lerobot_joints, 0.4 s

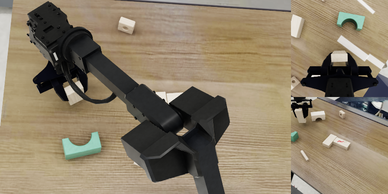R joints 36 36 -15 -3 85 13, 306 210 51, -21 -23 -95, -42 90 -12, 27. Camera -8 212 738, 39 -16 -90, -6 -99 15
{"j1.pos": 35.9, "j2.pos": 36.3, "j3.pos": -14.7, "j4.pos": -3.4, "j5.pos": 85.1, "j6.pos": 12.7, "grip.pos": 49}

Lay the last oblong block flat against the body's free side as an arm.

{"j1.pos": 37.9, "j2.pos": 31.0, "j3.pos": -6.5, "j4.pos": -11.6, "j5.pos": 78.1, "j6.pos": 30.3, "grip.pos": 29}
